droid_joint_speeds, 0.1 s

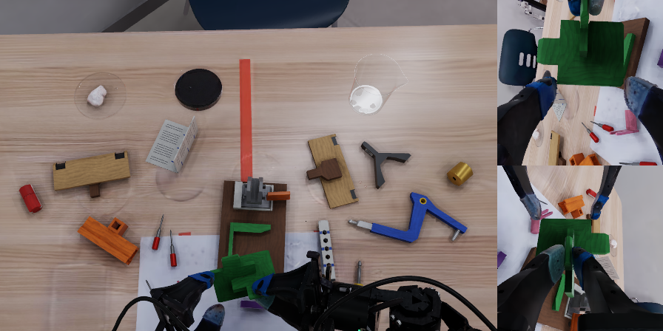R joints 4 43 -50 86 -43 1 37, 194 -11 129, 23 92 -32, 58 14 80, 6. L joints 10 -46 59 98 38 21 9, 195 46 110, 71 -58 -40, -57 -15 -81, 58. Camera 125 2 814, 33 -1 -94, -3 -100 0

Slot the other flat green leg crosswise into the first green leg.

[0.00, 0.00, 0.00, 0.00, 0.00, 0.00, 0.00, 1.00, 0.01, -0.02, 0.00, -0.01, 0.00, 0.02, -0.02, 0.50]
